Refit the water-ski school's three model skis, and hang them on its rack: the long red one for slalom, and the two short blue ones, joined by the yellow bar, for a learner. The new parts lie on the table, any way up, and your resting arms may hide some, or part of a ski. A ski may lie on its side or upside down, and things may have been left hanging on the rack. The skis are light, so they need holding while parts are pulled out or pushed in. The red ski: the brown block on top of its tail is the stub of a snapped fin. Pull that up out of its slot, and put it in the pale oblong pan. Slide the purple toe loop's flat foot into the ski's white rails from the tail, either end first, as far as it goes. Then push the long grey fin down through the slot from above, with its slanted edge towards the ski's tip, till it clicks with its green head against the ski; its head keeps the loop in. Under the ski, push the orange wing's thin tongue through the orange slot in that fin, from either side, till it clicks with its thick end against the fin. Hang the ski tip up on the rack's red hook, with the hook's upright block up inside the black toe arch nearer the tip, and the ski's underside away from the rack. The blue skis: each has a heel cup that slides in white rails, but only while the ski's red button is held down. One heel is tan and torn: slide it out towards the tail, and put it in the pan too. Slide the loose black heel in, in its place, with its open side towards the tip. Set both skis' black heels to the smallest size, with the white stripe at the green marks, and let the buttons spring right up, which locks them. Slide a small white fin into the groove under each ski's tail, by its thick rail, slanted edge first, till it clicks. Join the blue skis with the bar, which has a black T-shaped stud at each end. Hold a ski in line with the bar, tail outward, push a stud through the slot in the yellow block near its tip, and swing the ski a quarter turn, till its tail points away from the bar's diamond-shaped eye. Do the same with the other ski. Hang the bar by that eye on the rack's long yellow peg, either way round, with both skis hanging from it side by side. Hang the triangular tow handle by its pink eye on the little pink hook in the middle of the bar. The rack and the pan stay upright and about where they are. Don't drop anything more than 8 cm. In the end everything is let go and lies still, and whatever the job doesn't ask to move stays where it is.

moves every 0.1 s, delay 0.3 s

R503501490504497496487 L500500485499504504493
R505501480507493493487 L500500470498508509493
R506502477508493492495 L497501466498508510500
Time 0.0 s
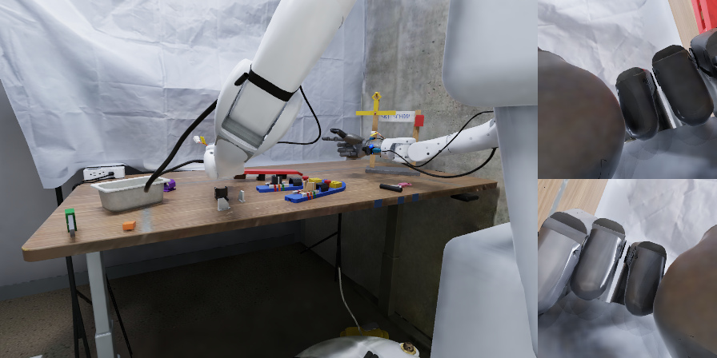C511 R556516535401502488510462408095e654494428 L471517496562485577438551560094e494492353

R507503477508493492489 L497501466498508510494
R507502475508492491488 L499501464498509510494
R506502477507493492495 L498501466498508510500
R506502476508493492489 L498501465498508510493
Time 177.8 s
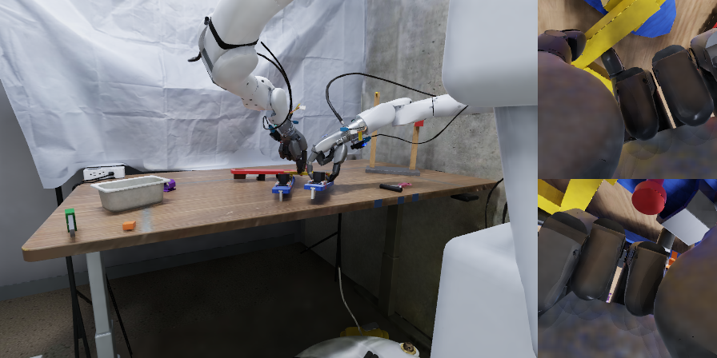C511 R539543471493599491593503464041e659476450 L524544497503599487516512598015e479465392

R502508499 L501504500
R502505499
R502503499
R502503499
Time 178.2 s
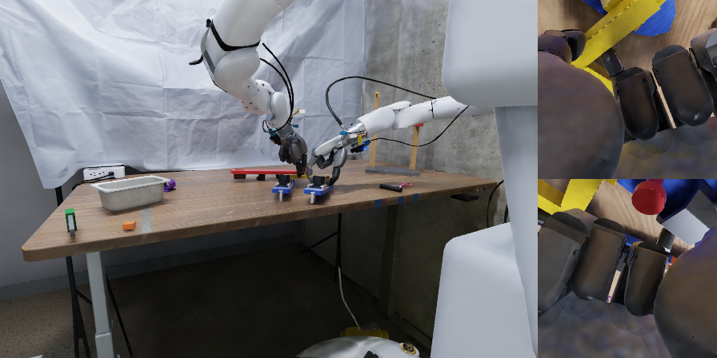C511 R539546471493599491593503464041e658477449 L524546497503599487516512598015e479466392

R502503499
R501502500
R501502500
hold
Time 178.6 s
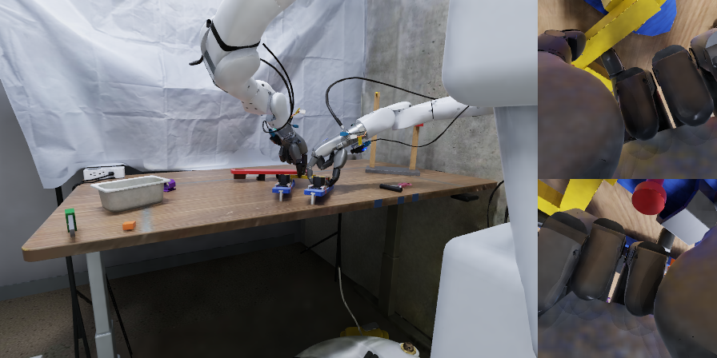C511 R540547471493599491593503464041e658477449 L524547497503599487516512598015e479466392

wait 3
R501501500500500499518 L500500500500500500523
R501500500500500499518 L500500500500500500523
R500500500500500500516 L500500500500500500517
R499498502
R500499502
hold
hold
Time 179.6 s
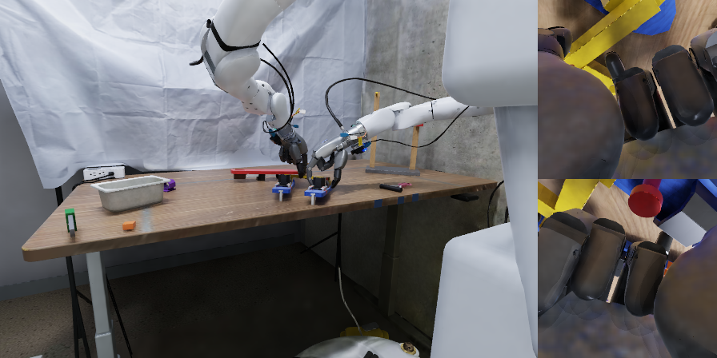C511 R540547471494599491593502464053e658477449 L525546497503599488516512598033e479466392

R501484503 L499486501
R503468504 L498471503
R511463505501502501496 L485468509503496499508
R520467506501504501500 L473474511505491498508
R524476504500505500500 L469485507504490499500
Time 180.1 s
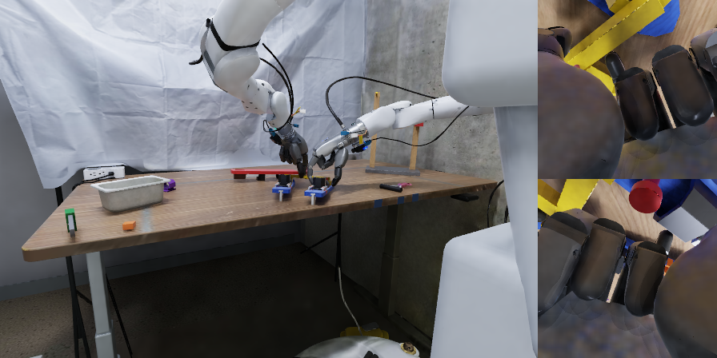C511 R541544471494599490593502464053e660476449 L525545496503599486516513598033e479466392

R528481503499505500500 L472491504503490498516
R533483502499506500500 L472492505503490497515
R536485503499507500500 L467494505503489498508
R524492501500504499500 L478496503503492499500
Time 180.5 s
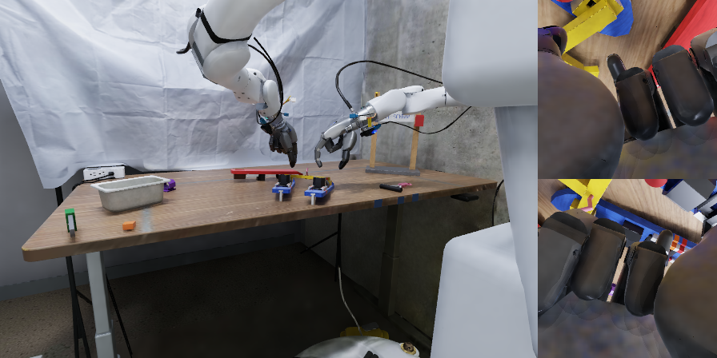C511 R547532473492599490591503459052e669470448 L515536499506599491505509599044e475464388

R526495501500504499488 L479496503503492498512
R531493501499506500488 L475495503503491498512
R539493504499507500500 L466495505503489498507
R527497501499504499500 L478495503502493499500
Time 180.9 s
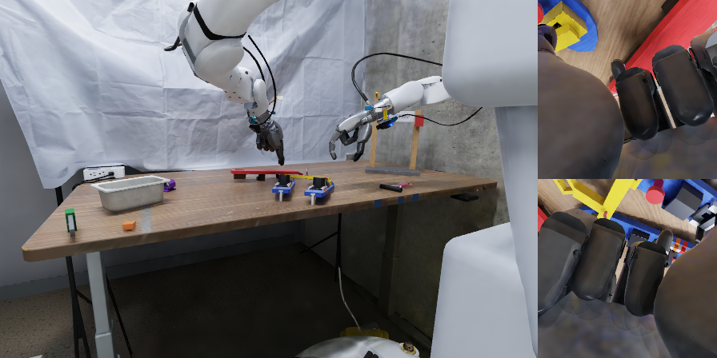C511 R559527474491599490588503452048e680461444 L505535501510599496493505600057e472464383

R527499501499504499492e515478488 L478496503502492498500
R531498501499506501491e516469486 L473495504503490498500
R540500502499508500500 L466495505504489498500
R529503498499505498500 L478496503503493499500
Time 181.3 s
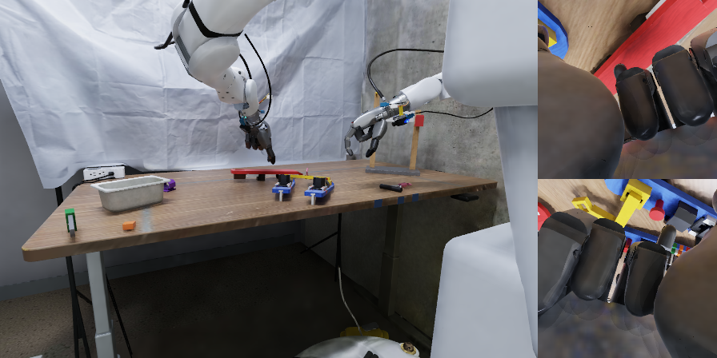C511 R570524475490599489584503446037e689450440 L495534502512599500481502598065e471464379

R531505498498505499500 L490498501501497500500
R537506499497507500500 L498499500
R543508500497508500500e518531453 L500498501
R532508499497506500500e513537458 L500498501
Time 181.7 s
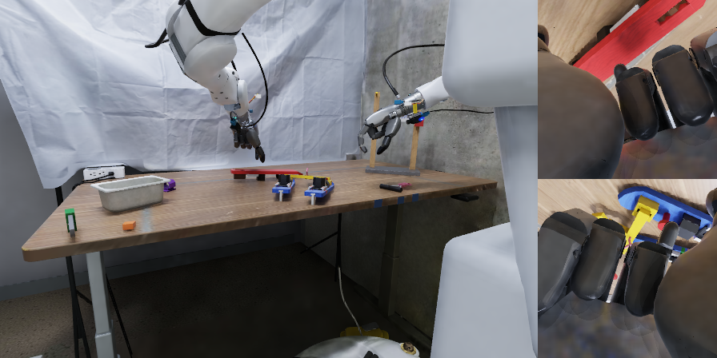C511 R580522477488599491580504440030e694443433 L486532503514599505470499595065e470464377

R528506502498508502500 L500498501
R529503506500507502500 L500498501
R538508505498508501500
R526507502498506500500e503512478
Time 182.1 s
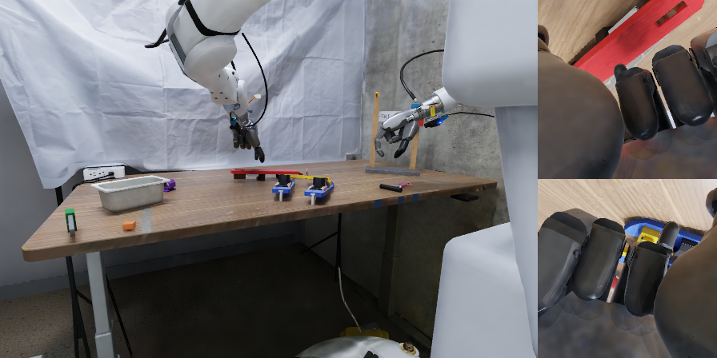C511 R594525476488599488575501434030e699451419 L486532503514599505470499595065e470464377

R525509502499506500500e502512479
R528510503499506501500
R533513505499507501500
R525511503499505500500
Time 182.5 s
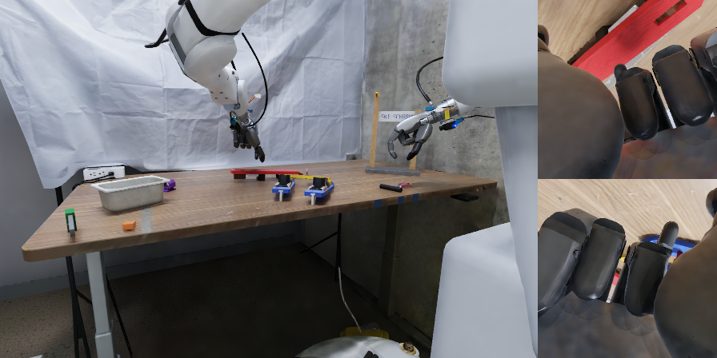C511 R605527478486598488569501427030e701455410 L486532503514599505470499595065e470464377

R519510501499504500500
R517509502499504501500
R517510502499504501500
R514509502
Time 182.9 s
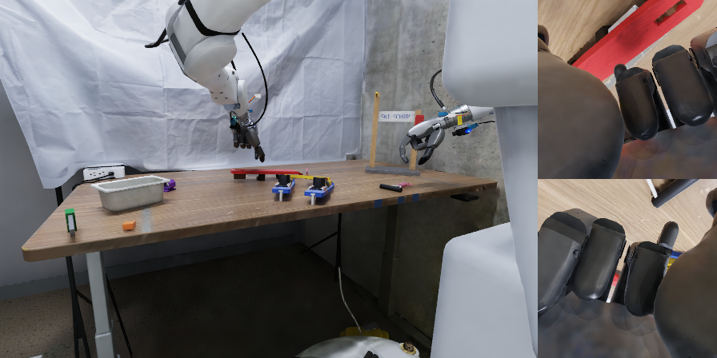C511 R615531479485598488564501423030e702457404 L486532503514599505470499595065e470464377

R511507501500502500500
R509505501
R507504500499502500500
R507504501
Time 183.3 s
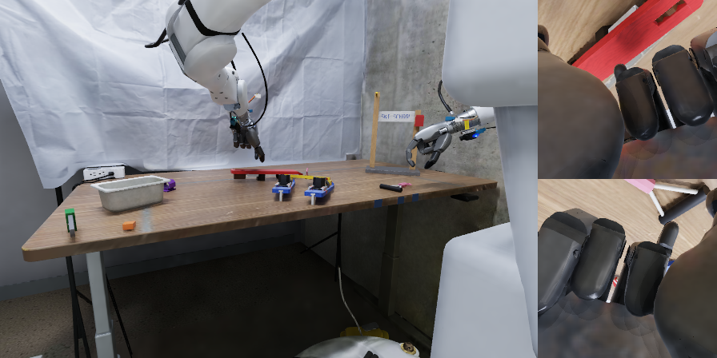C511 R621534480483598488561501420030e702458402 L486532503514599505470499595065e470464377

R507504501500502500500
R507505501e499505495
R505503500
R502501501
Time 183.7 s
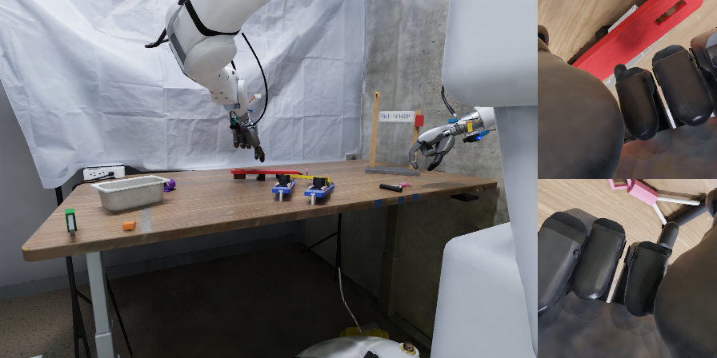C511 R623536480484598488559500419030e702458401 L486532503514599505470499595065e470464377

hold
hold
hold
R491508510
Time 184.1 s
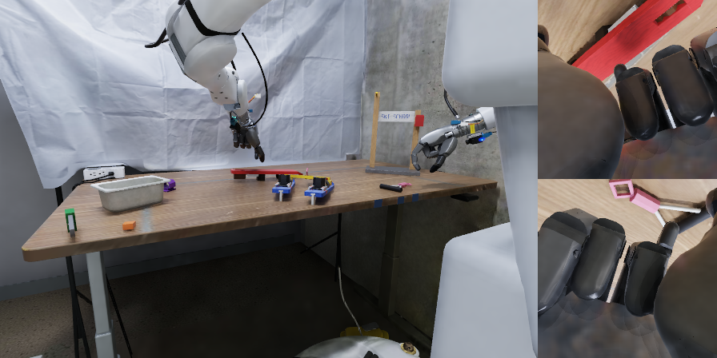C511 R625537480483598489558500419030e701460401 L486532503514599505470499595065e470464377

R482516518
R478519523
R479517522500500501500
R485512516
R489510513
R490509512
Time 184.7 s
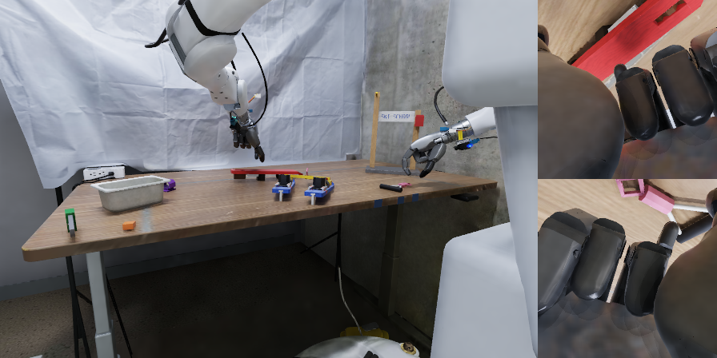C511 R619543486483598488558500419030e699462407 L486532503514599505470499595065e470464377

R490509511
R492507509
R495504506
R497505503
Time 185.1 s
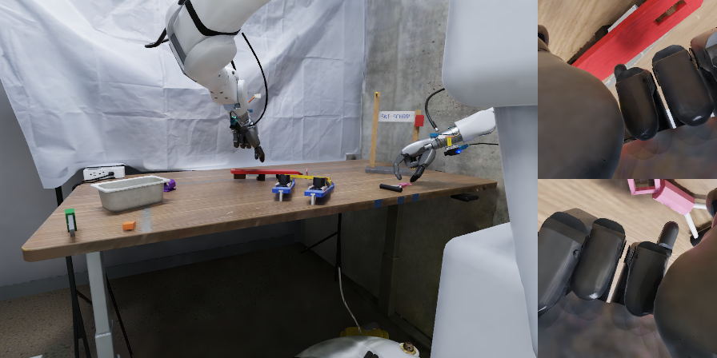C511 R615548490483598488558500419030e695466413 L486532503514599505470499595066e470464377

R497506501
R498508500
R498506500
R499505500
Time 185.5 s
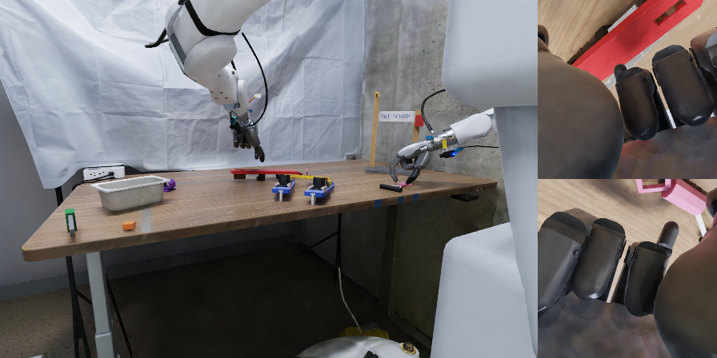C511 R613550492483598488558501419030e694468415 L486532503514599505470499595066e470464377

R498505499
R499504500
hold
R500500501500501500470
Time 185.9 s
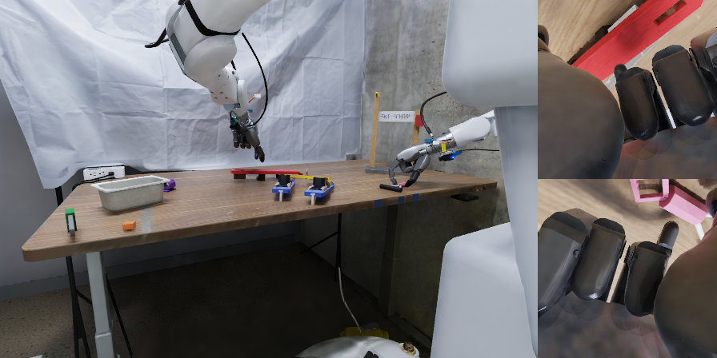C511 R612552492483598488558501419030e693469415 L486532503514599505470499595066e470464377

R499499500500501500470
R499500499500500500488
R499500499500500500488
R500500500500500500488
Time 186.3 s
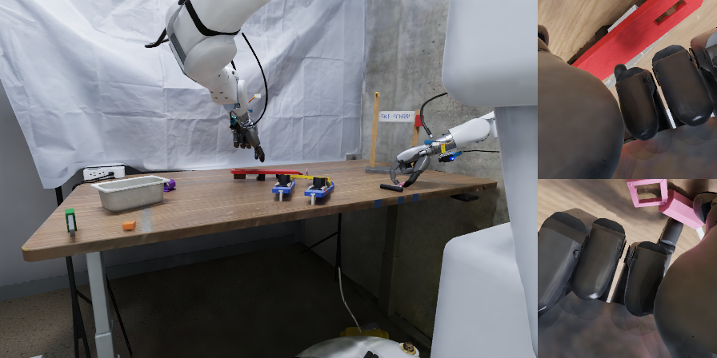C511 R612553492483598488557501418014e692470415 L486532503514599505470499595066e470464377

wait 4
R498480500
R496460500500499499490
R483461499502496498490
R473475498503493496490
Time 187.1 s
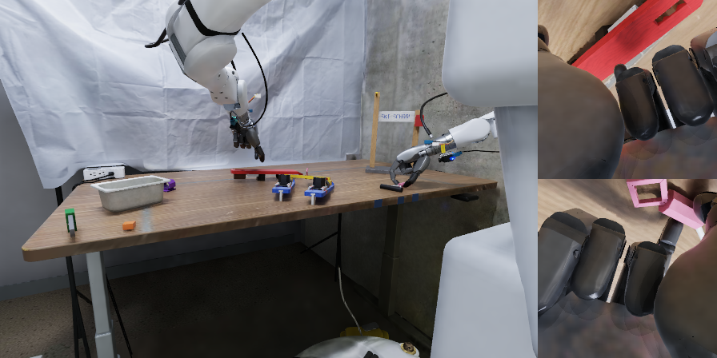C511 R612552492483598488557500418014e693469415 L486532503514599505470499595066e470464377

R466482495502492496490
R477486499502495498490
R475489500502494498490
R470492499502493496490
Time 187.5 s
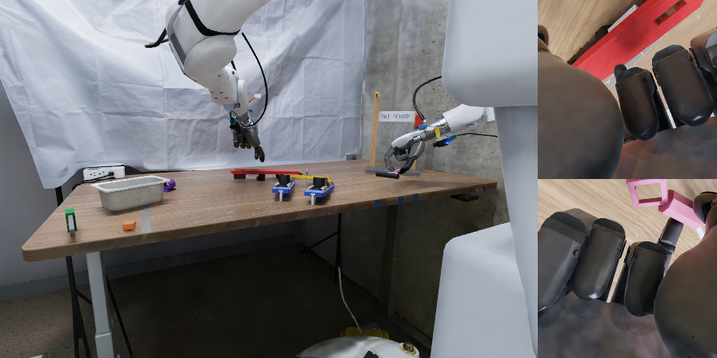C511 R605540491487599489562499421014e695465416 L486532503514599505470499595066e470464377

R461488499503491496490
R472490500502494498490
R472491500502494498490
R467493499502493496490
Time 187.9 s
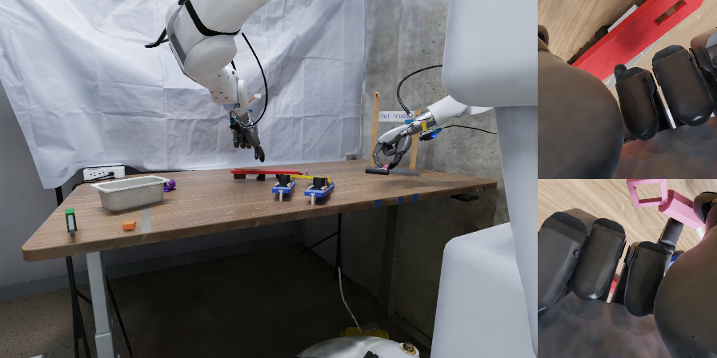C511 R595537491493599490568497427014e692465422 L486532503514599505470499595066e470464377

R459491498503491496490
R470491501503494498490
R470492501503494498490
R467495500502493496490
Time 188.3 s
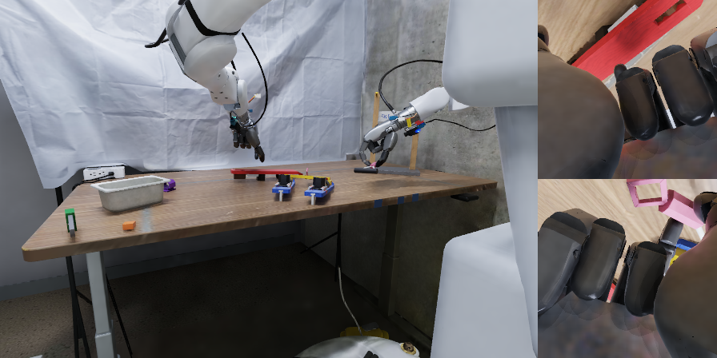C511 R584535490500600491574495433014e687468429 L486532503514599505470499595066e470464377

R459493498502491497490
R471493501502494499490
R471495501502494498490
R467499500503493496490
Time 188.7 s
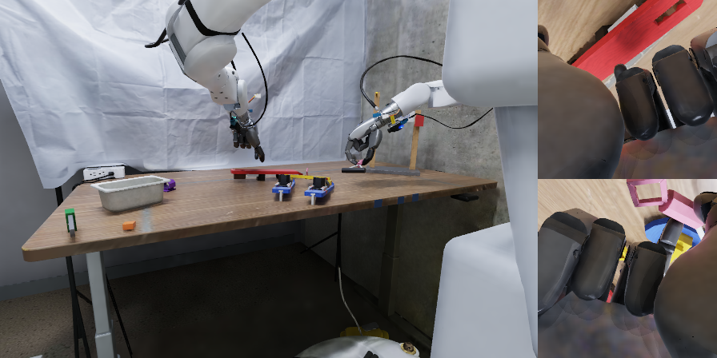C511 R572534489506600494580492440014e678473436 L486532503514599505470499595066e470464377

R458497498503491496490
R471496499502494498490
R472497500502494498490
R468501500502493496490
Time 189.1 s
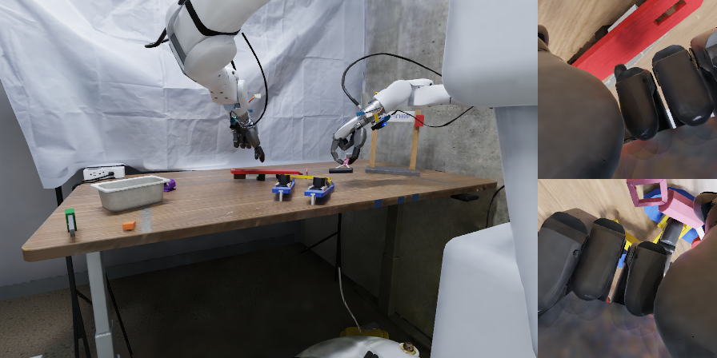C511 R560533489511599498585490448014e668476443 L486532503514599505470499595066e470464377

R461501497502492496490
R471499499501494498490
R477500499501495498490e478494513
R481502501502496497490e480494512
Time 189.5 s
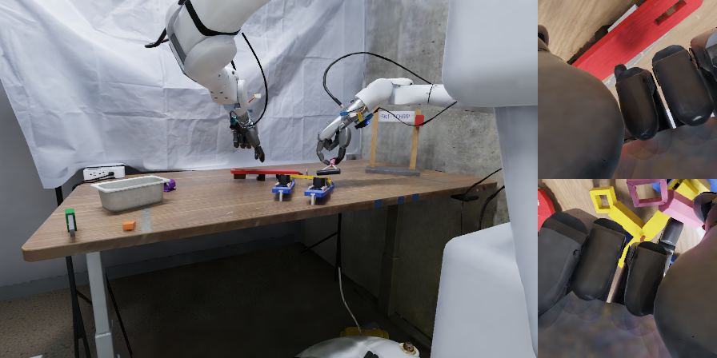C511 R548534488516599502589487455014e656478449 L486532503514599505470499595066e470464377

R481502500502496498490
R484502500501497498490
R487502499500497498490
R490501499
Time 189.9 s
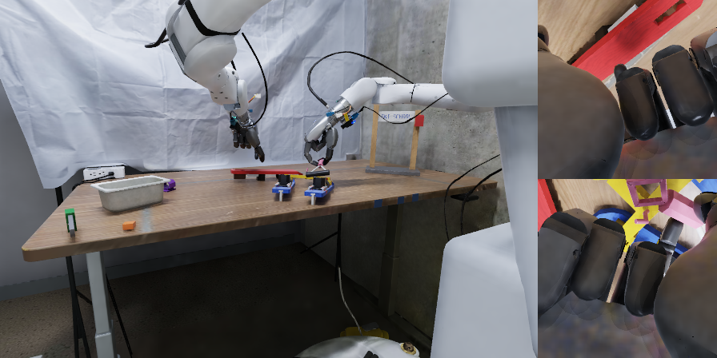C511 R539534487519598505591485461014e646477454 L486532503514599505470499595066e470464377

R492501500501498499490
R492501501
R491501500501498499490
R492501500
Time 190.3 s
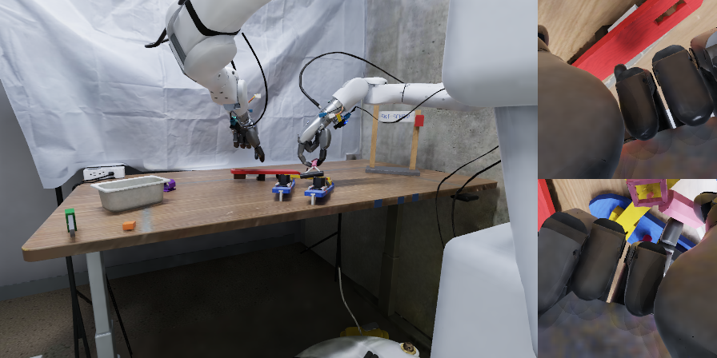C511 R535535487520598506592483464014e640476456 L486532503514599505470499595066e470464377

R495500500
R498500500
hold
hold
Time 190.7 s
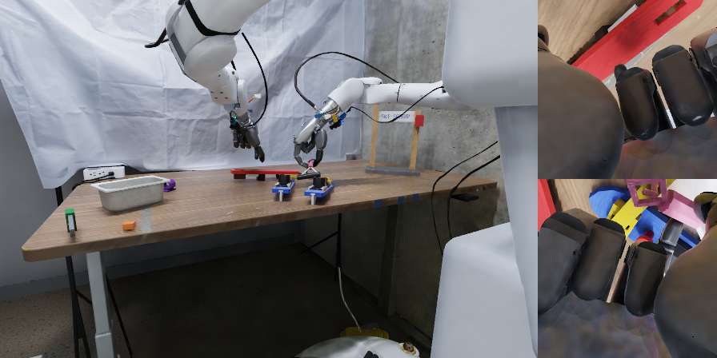C511 R532536487521597507592483466014e637476456 L486532503514599505470499595066e470464377

hold
R497501501499497507490
R494501502497495514490
R497505504496496515490
R499509504496497513490
R500513501498498507490
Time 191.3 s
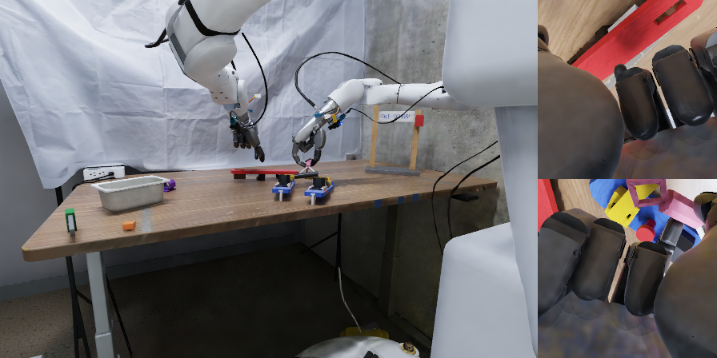C511 R529535487513599507594489469014e638476456 L486532503514599505470499595066e470464377

R502515500
R501511498
R499508495498500501490
R499507495497500501490
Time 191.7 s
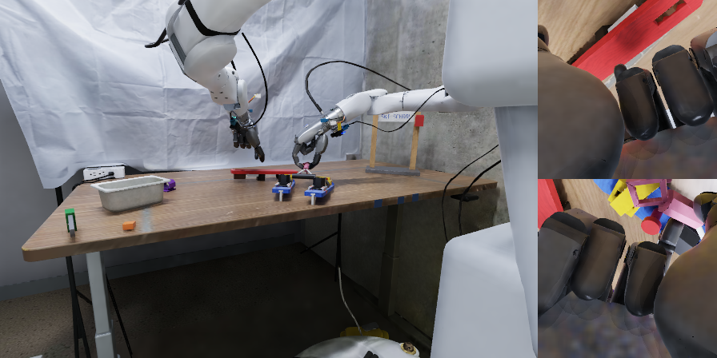C511 R528538488499600504596503473014e639476456 L486532503514599505470499595066e470464377

R499508494497500500490
R500506496
R499506496497500501490
R499507496495500501490
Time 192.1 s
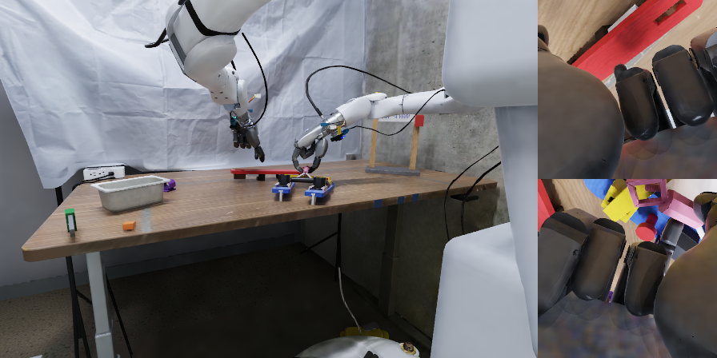C511 R528541487498600502596503473014e639477455 L486532503514599505470499595066e470464377

R500506496495500501490
R500502499
hold
hold
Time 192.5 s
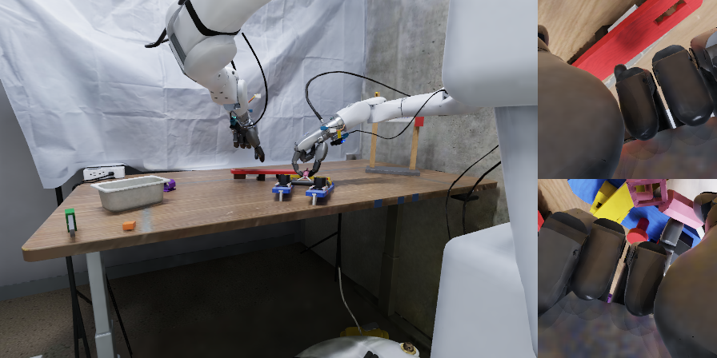C511 R528543485497600497596502473014e637477455 L486532503514599505470499595066e470464377

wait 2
R500500499500499500518
R500500500500499500518
R500500500500500500516
hold
